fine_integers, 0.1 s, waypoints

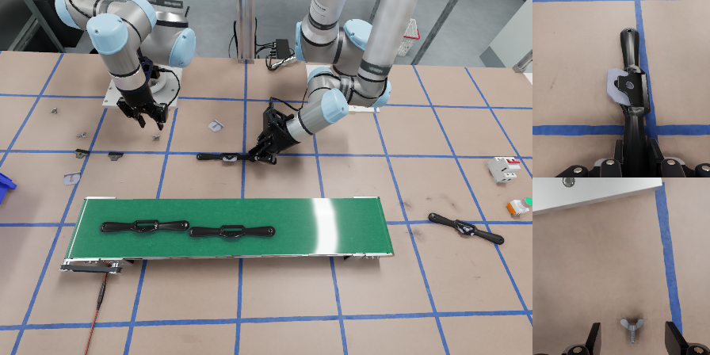R 239 -292 48, 0 0 -100, 17 99 0, 55. L 330 26 19, -1 -67 -74, -100 1 0, 24. Camera 808 13 706, -50 7 -86, 3 100 6
23875,-29205,4820,2669,31294,4,5512,32995,2572,1877,17832,-18004,6881,2448

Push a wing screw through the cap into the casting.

23932,-29102,4223,2578,31345,-19,3618,32978,2579,1867,17854,-17984,6871,26
